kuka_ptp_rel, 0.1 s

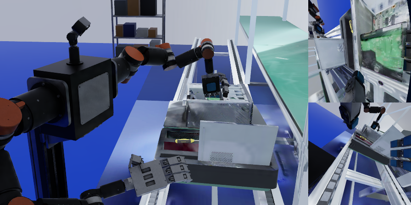R joints 141 -65 -1 78 -90 -38 15, 483 -95 223, -32 72 -62, -95 -25 20, 123, tips -101 -39 148, -152 -185 137, -123 -203 134, -93 -219 133. L joints -144 -20 -69 73 -47 -110 85, 549 712 257, 44 -82 -38, -46 16 -87, 55, tips -102 61 138, -110 132 141, -80 143 139, -49 153 132. Torso joints 515. Base. Head 26 43. Camera 960 -1179 935, -38 86 -34, 91 41 0

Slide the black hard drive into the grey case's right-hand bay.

R: GRIP(125.3)
L: PTP_REL {A1 -0.21, A2 -0.29, A3 -0.03, A4 -0.34, A5 0.39, A6 0.00, A7 0.17}
L: GRIP(53.7)
